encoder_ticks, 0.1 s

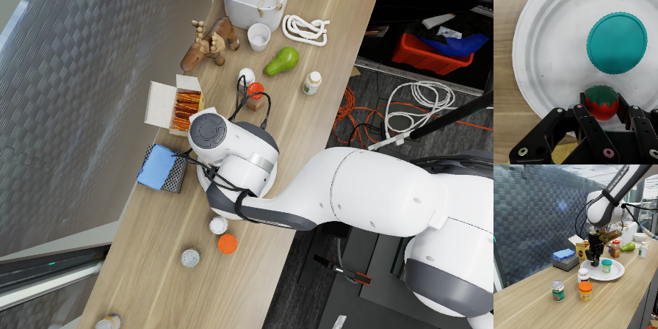R joints 0 29 -3 -109 1 140 -4, 628 -34 27, -1 0 -100, 0 100 0, 42. Camera 502 80 1040, 6 -12 -99, -93 -38 -1
2044,2382,2016,805,2059,3635,2001,42

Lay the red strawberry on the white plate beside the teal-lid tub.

2043,2382,2016,805,2059,3635,2001,69
